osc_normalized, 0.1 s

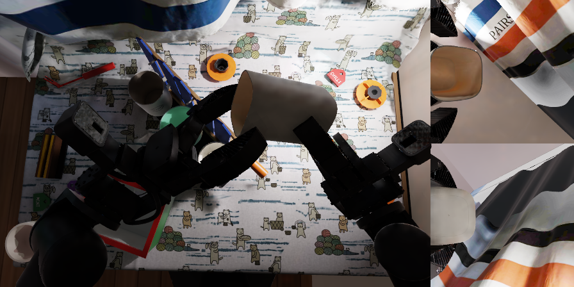R 248 -69 376, 45 67 59, 72 12 -68, 67. L 247 -18 383, 46 -82 34, -73 -12 67, 94. Camera 157 24 691, 15 2 -99, 2 -100 -1

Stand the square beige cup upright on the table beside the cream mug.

[0.000, 0.000, 0.000, 0.000, 0.000, 0.000, 0.51, 0.006, -0.013, 0.004, 0.000, 0.000, 0.000, -0.80]
